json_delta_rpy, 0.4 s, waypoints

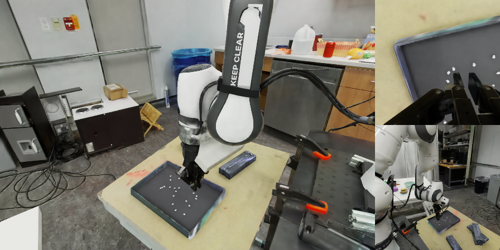R 428 137 -34, 2 1 -100, 25 97 2, 15. Camera 180 489 398, 54 -70 -47, -81 -59 -4

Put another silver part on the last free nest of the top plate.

{"arm": {"position": {"x": 8.1, "y": 26.2, "z": -47.8}, "rotation": {"roll": -0.6, "pitch": 1.4, "yaw": -0.2}, "grip": 0.18}}
